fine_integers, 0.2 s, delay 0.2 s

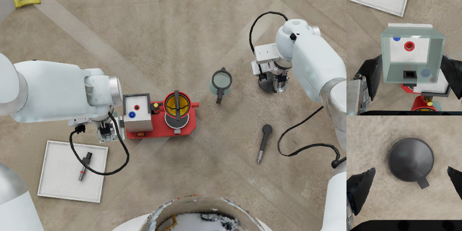R 548 -335 42, 0 1 -100, 100 5 0, 86. L 408 162 226, 1 0 -100, 100 4 1, 66. Camera 102 24 1435, 25 -3 -97, -11 -99 0
54800,-33452,4239,-21668,-22711,-86,8585,40826,16156,22628,21702,22696,122,6585

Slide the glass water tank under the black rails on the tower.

54815,-33438,4266,-21678,-22689,-104,8563,40427,12139,23254,23507,20823,3,2478
